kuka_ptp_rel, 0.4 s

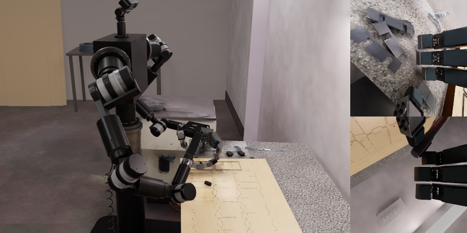R joints 114 -38 -146 -71 19 -66 -34, 458 -205 184, 93 0 -37, -35 -33 -87, 8, tips -112 -71 126, -97 -96 121, -63 -100 116, -41 -119 110. L joints -48 -95 -101 90 -144 -49 -7, 338 178 10, 17 7 -98, 98 8 18, 17, tips -111 70 128, -99 100 124, -68 108 121, -46 127 115. Torso joints 212. Base. Camera 483 -1601 875, -14 93 -34, 99 15 0

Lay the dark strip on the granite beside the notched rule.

R: PTP_REL {A1 0.61, A2 0.38, A3 -0.25, A4 0.71, A5 -3.31, A6 -3.24, A7 -1.86}
R: GRIP(7.8)
L: PTP_REL {A1 0.69, A2 -0.66, A3 0.01, A4 1.56, A5 0.19, A6 1.05, A7 0.45}
L: GRIP(36.5)
L: SET_thumb({thumb_x 0.3, thumb_y -4.0, thumb_z 3.2})
L: SET_index({index_x -6.8, index_y 9.4, index_z 7.7})
L: SET_middle({middle_x -12.8, middle_y 18.0, middle_z 9.4})
L: SET_ring({ring_x -11.8, ring_y 17.7, ring_z 8.2})
